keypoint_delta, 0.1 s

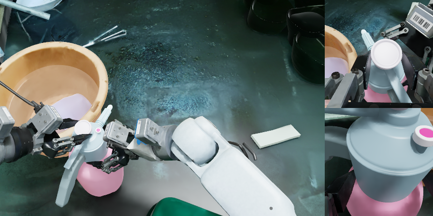R -170 950 419, -80 56 20, 18 -9 98, 82. L -176 843 415, 63 62 48, 61 0 -79, 38. Camera 1179, 0 87 49, 100 0 0

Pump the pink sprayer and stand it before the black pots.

R500500500506497530495503469 L500500500489500514511500486
